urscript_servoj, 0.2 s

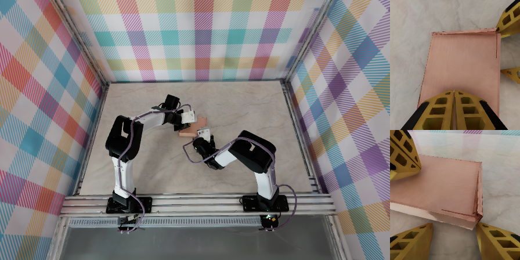R joints 52 114 41 35 36 24, 338 -32 20, 85 14 -50, 17 -99 1, 51. L joints -25 117 77 -20 26 58, 405 37 54, 22 -59 -78, -97 -6 -23, 0. Camera -162 0 963, 50 0 -86, -1 -100 -1
servoj([0.9102, 1.9911, 0.7225, 0.6103, 0.6312, 0.4173]) # right
rq_move(115) # right
servoj([-0.4335, 2.0380, 1.3460, -0.3422, 0.4548, 1.0199]) # left
rq_move(255) # left

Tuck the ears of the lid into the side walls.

servoj([0.9303, 1.9757, 0.7050, 0.6067, 0.6370, 0.4308]) # right
servoj([-0.4327, 2.0382, 1.3465, -0.3421, 0.4551, 1.0199]) # left
